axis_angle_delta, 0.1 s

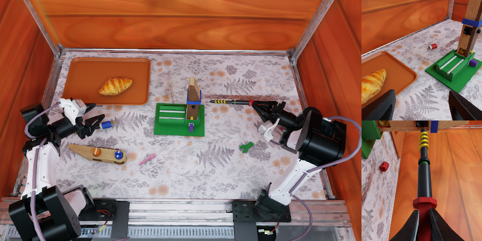R 357 -295 159, 52 86 0, 1 0 100, 13. L 287 268 211, 66 -71 -24, -74 -67 -2, 51. Camera -146 5 957, 48 -2 -88, 0 -100 3

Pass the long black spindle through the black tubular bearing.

right position: -0.1 0.9 -0.3; rotation: 0.04 -0.06 -1.00 1.4; gripper: 0.0
left position: 0.0 0.0 0.0; gripper: 5.2
